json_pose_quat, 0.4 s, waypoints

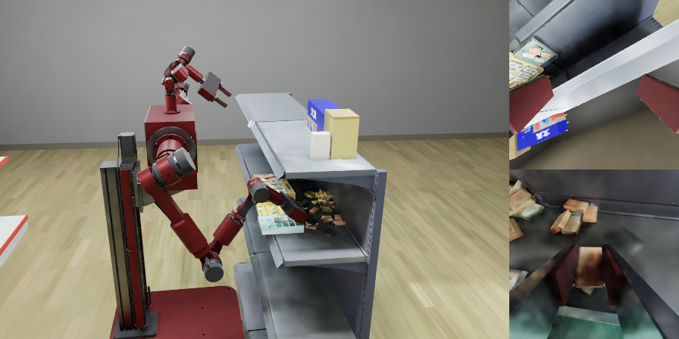R 526 -233 31, 80 10 -60, 13 -99 0, 25. L 259 497 371, 77 1 -64, 30 88 37, 92. Camera 82 -1767 818, 13 93 -34, 99 -14 0
{"right": {"position": [0.526, -0.233, 0.031], "rotation": [0.029, -0.892, -0.056, -0.448], "gripper": 0.025}, "left": {"position": [0.259, 0.497, 0.371], "rotation": [0.411, 0.218, 0.879, 0.106], "gripper": 0.092}}

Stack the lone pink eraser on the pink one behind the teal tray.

{"right": {"position": [0.522, -0.234, 0.024], "rotation": [0.026, -0.892, -0.052, -0.449], "gripper": 0.036}, "left": {"position": [0.259, 0.499, 0.373], "rotation": [0.412, 0.217, 0.879, 0.106]}}
